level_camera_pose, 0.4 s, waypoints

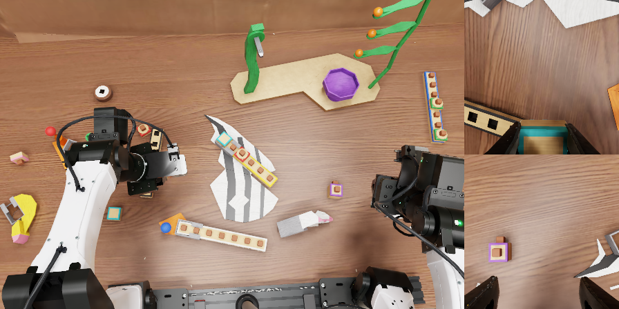R 331 713 188, 6 87 49, 99 0 -13, 57. L -166 760 234, 32 93 19, 17 14 -98, 31. Camera 888, 0 94 34, 100 0 0
R583678297506587549599500487057 L459690308532593519517514402031

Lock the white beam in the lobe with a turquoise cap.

L472693282537593505487511401000
